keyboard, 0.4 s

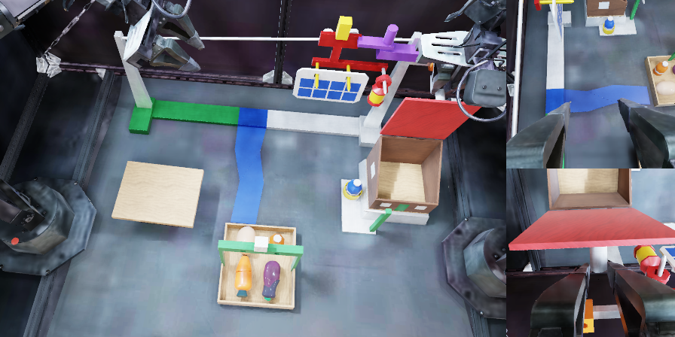R 337 556 432, -2 100 -1, -100 -2 9, 13. L -84 520 468, 76 65 -7, -8 -1 -100, 41. Camera 838, 2 90 44, 100 -2 0

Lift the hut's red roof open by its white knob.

R> d2 f7 w24 k1 x6
